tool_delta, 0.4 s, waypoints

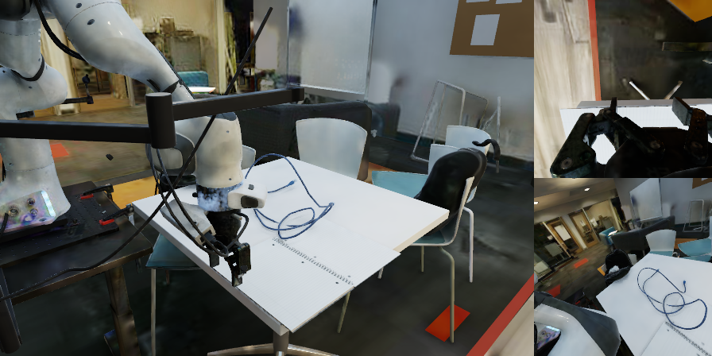R -90 463 624, 0 100 1, -65 -1 76, 79. Camera 534, 0 37 93, 100 1 0

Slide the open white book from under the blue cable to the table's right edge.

R500498502500500500499
